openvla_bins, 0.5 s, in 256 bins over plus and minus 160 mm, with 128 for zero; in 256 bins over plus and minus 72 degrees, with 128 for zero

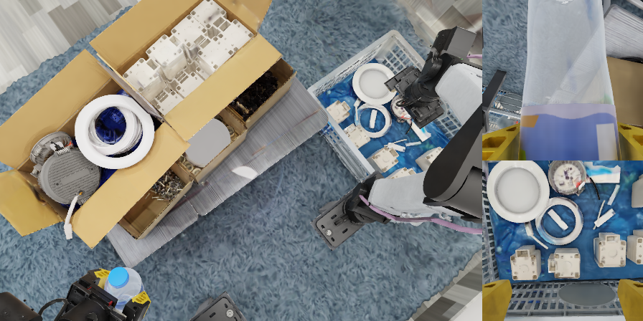R 407 -143 756, 24 1 97, 55 82 -15, 79. L -204 228 547, 25 -11 96, -87 -46 17, 56. Camera 996, 0 -18 -98

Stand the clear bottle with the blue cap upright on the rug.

128 128 128 128 128 128 215 38 167 147 139 120 138 136
